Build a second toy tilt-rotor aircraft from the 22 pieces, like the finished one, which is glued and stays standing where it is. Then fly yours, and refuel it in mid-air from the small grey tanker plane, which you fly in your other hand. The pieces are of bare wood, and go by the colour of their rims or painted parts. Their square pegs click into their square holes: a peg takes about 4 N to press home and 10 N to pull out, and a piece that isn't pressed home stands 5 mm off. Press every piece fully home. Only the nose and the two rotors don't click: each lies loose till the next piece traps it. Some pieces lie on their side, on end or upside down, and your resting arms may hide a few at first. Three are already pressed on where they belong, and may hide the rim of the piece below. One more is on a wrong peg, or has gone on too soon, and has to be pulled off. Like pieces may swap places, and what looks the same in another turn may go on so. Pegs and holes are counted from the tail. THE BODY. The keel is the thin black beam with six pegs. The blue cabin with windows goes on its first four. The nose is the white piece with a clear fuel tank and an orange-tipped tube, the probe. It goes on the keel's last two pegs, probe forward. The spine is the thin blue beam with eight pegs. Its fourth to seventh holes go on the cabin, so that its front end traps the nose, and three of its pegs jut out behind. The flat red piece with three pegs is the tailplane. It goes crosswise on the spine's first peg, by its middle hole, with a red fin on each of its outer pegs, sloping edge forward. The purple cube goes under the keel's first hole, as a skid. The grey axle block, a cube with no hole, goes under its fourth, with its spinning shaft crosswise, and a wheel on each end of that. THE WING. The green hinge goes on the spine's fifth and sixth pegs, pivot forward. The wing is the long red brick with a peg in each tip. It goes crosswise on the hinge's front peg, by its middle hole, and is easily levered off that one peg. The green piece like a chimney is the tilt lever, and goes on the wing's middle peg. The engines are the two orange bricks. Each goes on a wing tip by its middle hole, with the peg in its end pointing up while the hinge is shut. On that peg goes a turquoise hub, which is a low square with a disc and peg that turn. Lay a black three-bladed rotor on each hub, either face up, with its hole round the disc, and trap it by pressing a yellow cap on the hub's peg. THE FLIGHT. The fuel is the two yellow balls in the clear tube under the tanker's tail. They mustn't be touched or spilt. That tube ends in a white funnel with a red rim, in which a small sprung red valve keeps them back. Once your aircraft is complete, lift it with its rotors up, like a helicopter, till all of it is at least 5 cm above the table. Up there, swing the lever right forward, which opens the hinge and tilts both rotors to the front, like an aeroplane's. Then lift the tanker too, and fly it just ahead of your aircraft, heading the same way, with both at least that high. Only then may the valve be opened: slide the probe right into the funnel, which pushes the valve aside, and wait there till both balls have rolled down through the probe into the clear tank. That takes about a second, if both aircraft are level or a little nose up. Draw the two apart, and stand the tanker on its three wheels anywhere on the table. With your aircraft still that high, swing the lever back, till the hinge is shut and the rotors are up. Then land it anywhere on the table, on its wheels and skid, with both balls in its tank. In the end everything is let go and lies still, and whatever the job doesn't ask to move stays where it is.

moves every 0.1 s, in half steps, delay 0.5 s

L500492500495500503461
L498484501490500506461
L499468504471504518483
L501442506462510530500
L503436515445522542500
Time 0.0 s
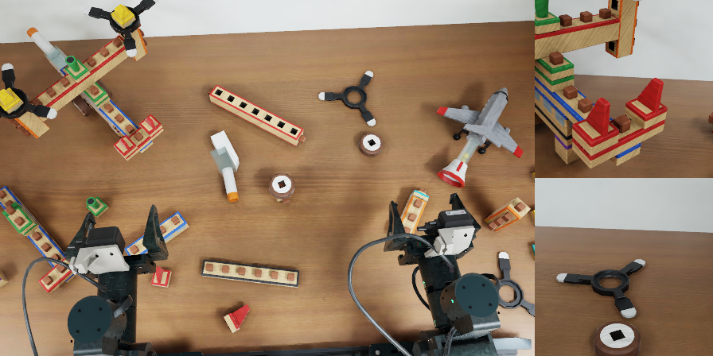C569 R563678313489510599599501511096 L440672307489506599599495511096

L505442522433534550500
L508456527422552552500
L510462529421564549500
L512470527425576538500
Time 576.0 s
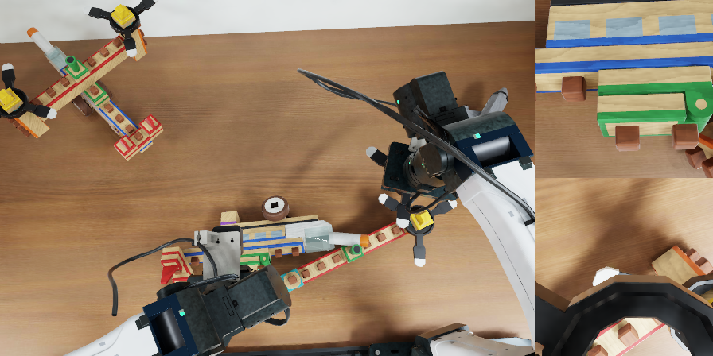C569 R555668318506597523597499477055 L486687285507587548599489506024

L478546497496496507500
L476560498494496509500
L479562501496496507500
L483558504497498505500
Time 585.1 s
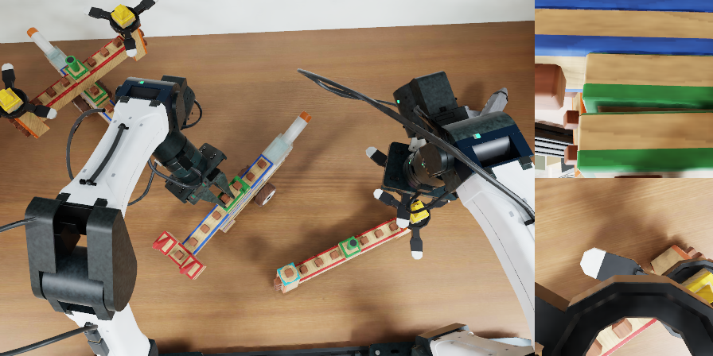C569 R555668318506597523597499477055 L480689316550580467565491576013

L499504494
L499504496
L499502498
hold
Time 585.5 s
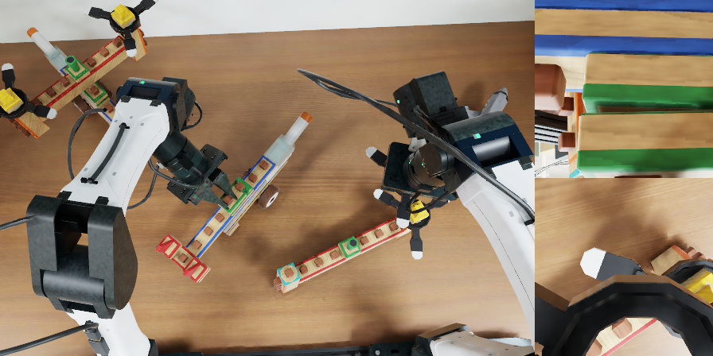C569 R555668318506597523597499477055 L482689316553577465563491577013

hold
L502504499
L505506497
L506510499500502500490
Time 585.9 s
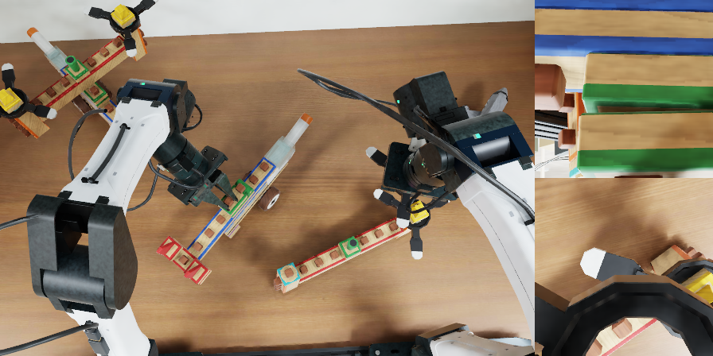C569 R555668318506597523597499477055 L482689315554576464563492577013

L507508504
L506510508
L508512510
L506510510
L506510508502500500490
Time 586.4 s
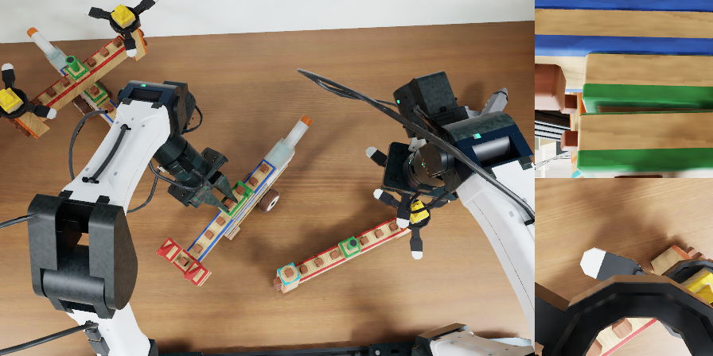C569 R555668318506597523597499477055 L482690314554576464563492577013

L504508507
L503506505
L503506503
L503506503
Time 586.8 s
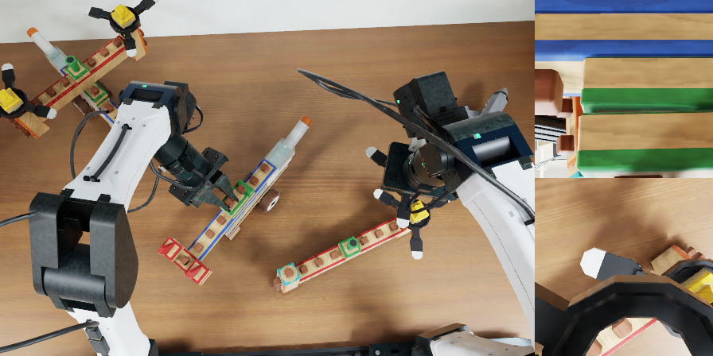C569 R555668318506597523597499477055 L482691315554576464563491577013

L503506503
L501506502
L502506500
L502506500
L500506500
L500506500
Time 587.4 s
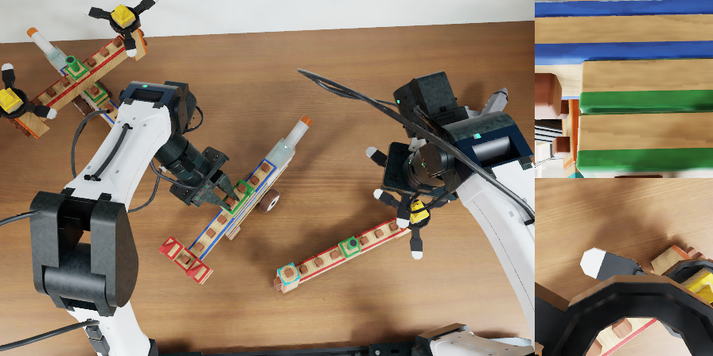C569 R555668318506597523597499477055 L482691316555576465562491578013

L500504500
L500504500
L498504501
L498504501
L498504501
L498504501
L498504500
L498504500
L498504500
L498504500500502502517
L498504500500502502517
L496502499500502502513
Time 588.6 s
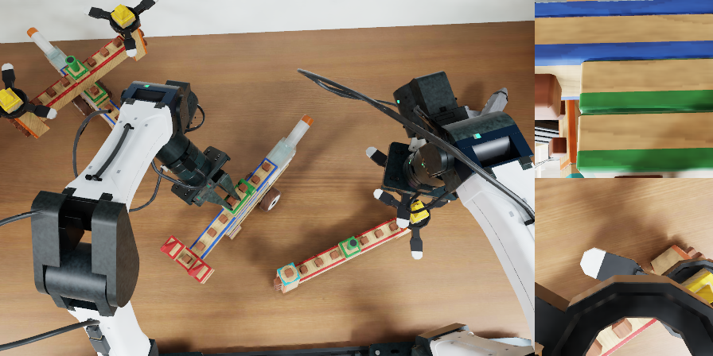C569 R555668318506597523597499477055 L483691316555576465562491578013

L494496501
L494498501
L493498503
L490488508506498501500
L487478513508496500500
L483456521513496499500
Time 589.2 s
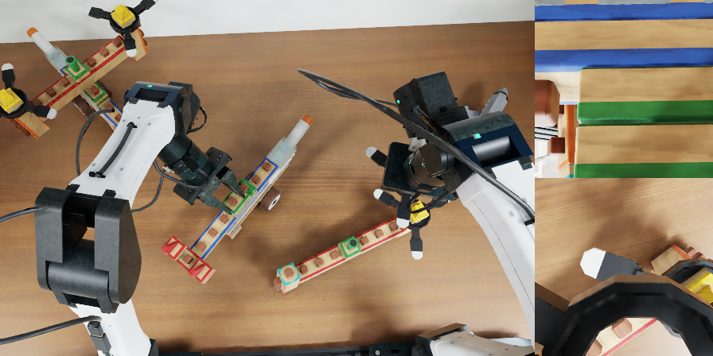C569 R555668318506597523597499477055 L484692316555575464562492578028

L480434526515496497500
L476420513516496493500
L475418500517496490500
L483430494517498488500
L490436500522498487500
L500450502519500488500
L502458500515500487500
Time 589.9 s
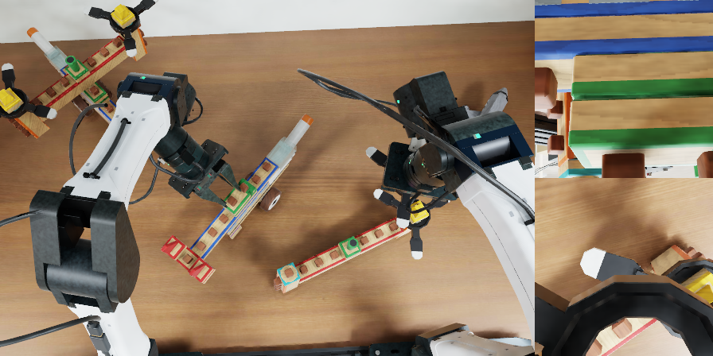C569 R555668318506597523597499477055 L481687319554578467562490577028

L504464501511498488500
L504464501511496488500
L504464501509496490500
L504464501509496490500
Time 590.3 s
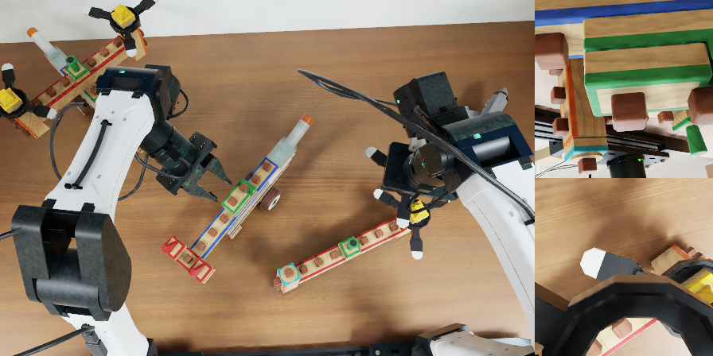C569 R555668318506597523597499477055 L478682319555578471563485576028

L504466501509496490500
L502470500508496492500
L502480500505496495500
L502490500
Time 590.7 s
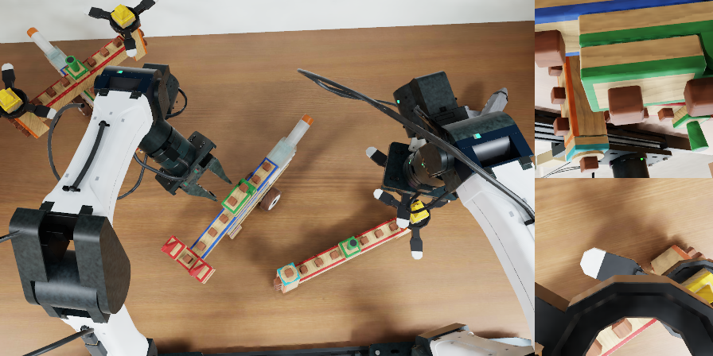C569 R555668318506597523597499477055 L478681319555578471564483575028

hold
hold
hold
hold
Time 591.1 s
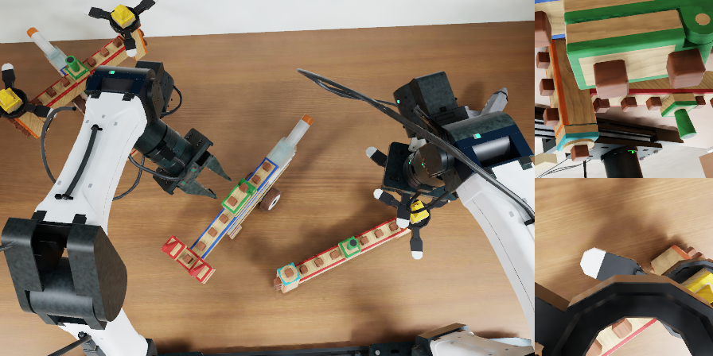C569 R555668318506597523597499477055 L479678319558577475562477575028

R489502495500494500490 L497492505502500500500
R480504491500488502490 L493482511504498499500
R456512479498470501490 L491468502509498498500
R434520468496450501490 L490462491512500495500
R411528450496428501490 L495462488516502493500
R403532440496414501490 L500466492518502492500
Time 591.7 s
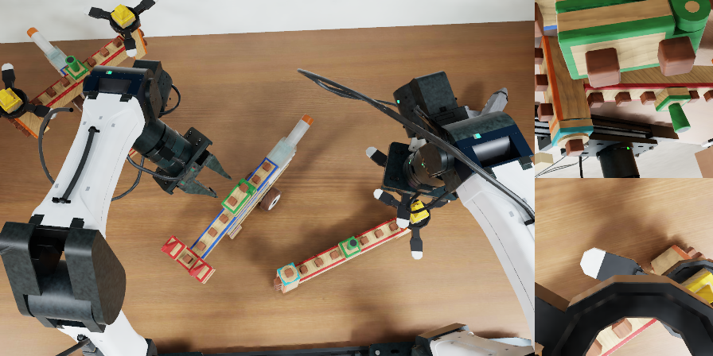C569 R555668318506597523597499477055 L479676319559577477561476575028

R398532427495404503490 L503482497512504493500
R401532421495400503490 L504498501508504494500
R408534413495396503490 L503508503
R411534407497394503490 L502510500
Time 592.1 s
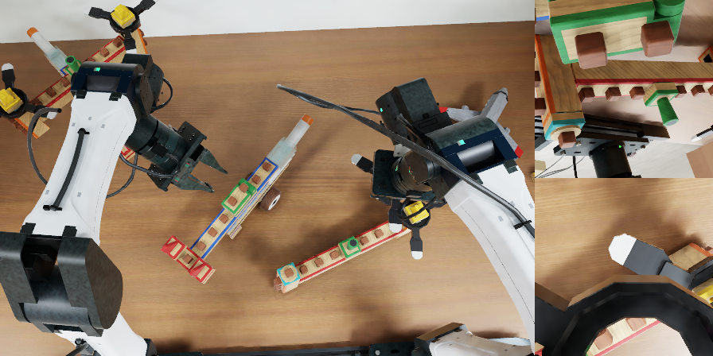C569 R549670316504597523600498493055 L477672320561577481560472575028

R420534403497396503490 L501510496
R429532401497398505490 L501510496
R445532409499408506490 L501510496
R456534416499418506490 L500512498
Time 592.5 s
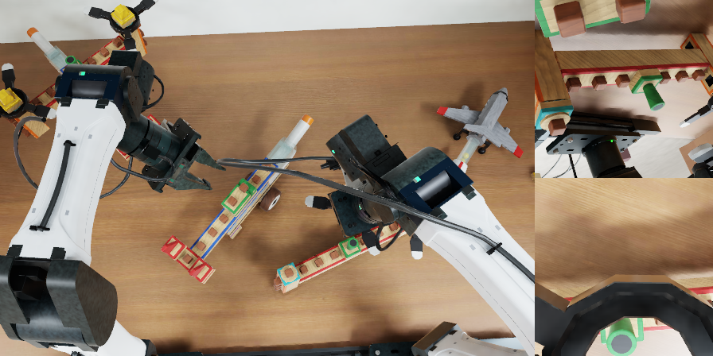C569 R531675305492598520589498546055 L478667320563576487559464572028

R477548433495438503490 L501510496
R494564447492452498490 L501508496
R498562465494470499490 L500506498
R493552476495478503490
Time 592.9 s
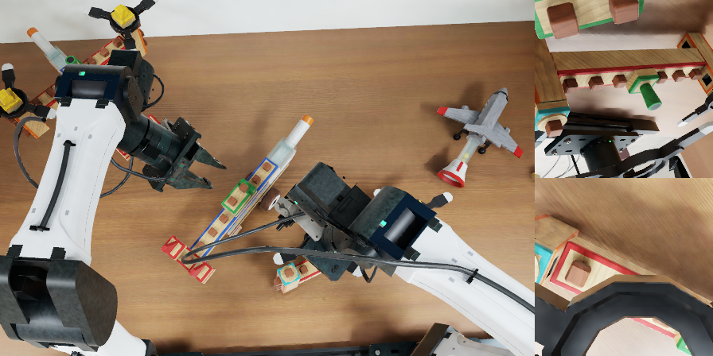C569 R518680292482598513554499584055 L478667320564576487559463572028

R489530485497486505490
R489516487497490505490
R491510486497494505490
R495512485495494503490
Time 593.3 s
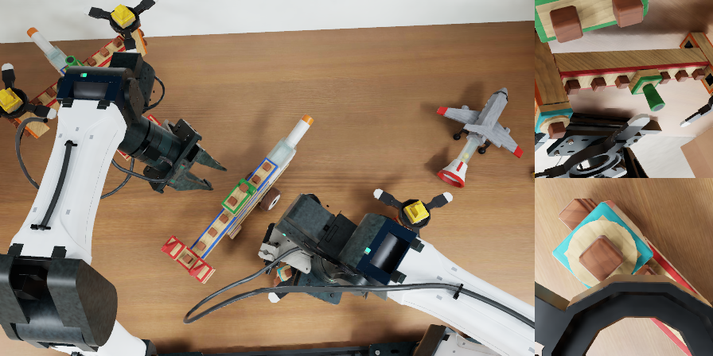C569 R516687286480598508533499595055 L478668319564576486559463572028

R498514481494494501490
R498512481494494501490
R498512481494494501490
R498512481494494501490
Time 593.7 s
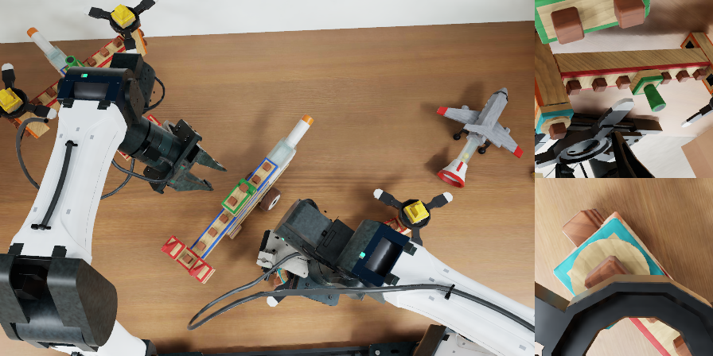C569 R514690287477597509528498596055 L478668319564576486559463572028

R499510485496496501490
R498506489
R499502496
hold
hold
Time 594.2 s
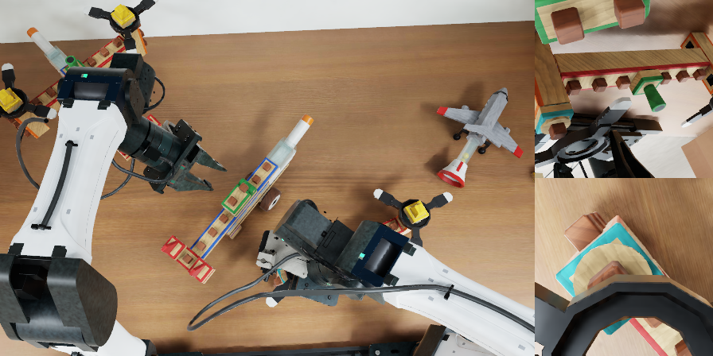C569 R514691286477597508527499596055 L478668319564576486559463572028

hold
R494500499
R490502500500498500490
R479502503
